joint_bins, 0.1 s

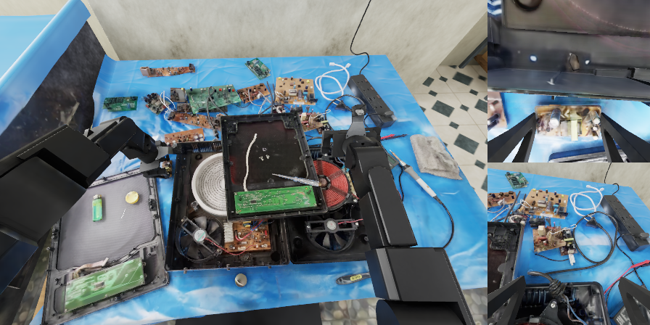R joints -6 9 1 -86 0 -1 34, 609 -271 165, 85 -10 -52, -3 -99 14, 99. L joints 42 -24 -48 31 -22 -61 0, 574 289 14, 3 -24 -97, -99 -12 0, 66. Torso joints 33. Base. Camera 218 25 673, 50 -1 -87, 0 -100 0

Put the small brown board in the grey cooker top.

128 128 128 128 128 128 128 253 128 128 129 131 133 122 116 128 128 128 128 128
